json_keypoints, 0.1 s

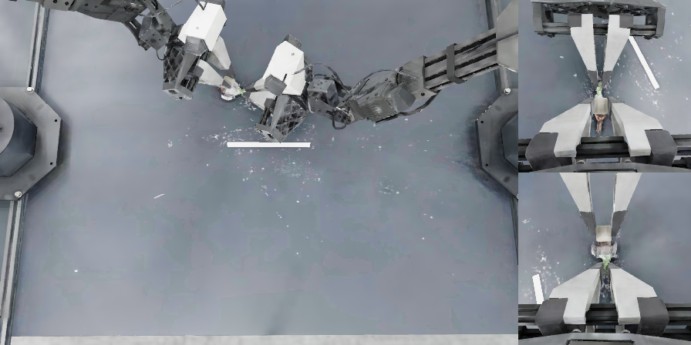R 91 30 25, 32 79 -53, 93 -37 0, 5. L 107 76 52, -26 -65 -71, -93 36 2, 16. Camera -235 16 815, 23 0 -97, 0 -100 0
{"right": {"points": [52.5, -64.1, 88.0, 79.0, 35.0, 24.5, 102.1, 25.7, 24.5]}, "left": {"points": [139.1, 154.5, 137.4, 90.3, 82.4, 52.8, 124.2, 69.4, 52.1]}}

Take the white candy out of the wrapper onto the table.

{"right": {"points": [52.5, -64.0, 88.1, 81.3, 34.2, 24.7, 99.9, 26.8, 24.7]}, "left": {"points": [143.2, 157.3, 137.6, 98.9, 83.1, 53.1, 126.6, 73.0, 52.6]}}
